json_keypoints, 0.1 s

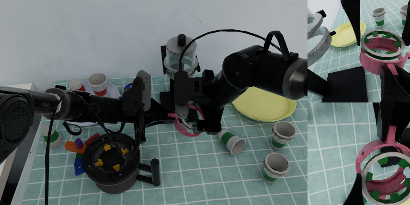R 418 -29 114, 29 27 -92, 95 -2 30, 76. L 420 38 102, 12 -92 -39, -95 0 -30, 10. Camera 17 49 586, 68 4 -73, 1 -100 -4
{"right": {"points": [382.5, -61.4, 223.5, 371.9, -28.1, 99.0, 463.6, -29.5, 128.0]}, "left": {"points": [406.0, 148.0, 148.2, 405.8, 38.2, 97.4, 434.4, 38.1, 106.4]}}

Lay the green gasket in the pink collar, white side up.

{"right": {"points": [381.1, -52.0, 223.4, 374.1, -19.2, 99.8, 459.4, -19.2, 127.5]}, "left": {"points": [406.0, 148.0, 148.1, 410.5, 38.3, 98.6, 429.6, 38.2, 104.6]}}
